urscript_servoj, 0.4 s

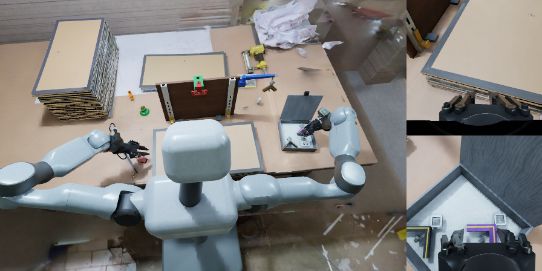R joints 12 -2 -56 65 32 -19 -68, 416 -653 29, 30 21 -93, 62 -78 2, 64. L joints 79 27 -21 -119 -63 5 36, 344 226 87, 15 -60 -79, -97 -25 0, 27. Camera -193 -37 1215, 47 -3 -88, -9 -100 -1
servoj([0.2102, -0.0264, -0.9694, 1.1321, 0.5671, -0.3403, -1.1907]) # right
rq_move(71) # right
servoj([1.3722, 0.4652, -0.3749, -2.0758, -1.0915, 0.0825, 0.6249]) # left
rq_move(178) # left

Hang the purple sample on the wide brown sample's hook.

servoj([0.2024, -0.0172, -0.9792, 1.1254, 0.5793, -0.3346, -1.1744]) # right
rq_move(69) # right
rq_move(179) # left
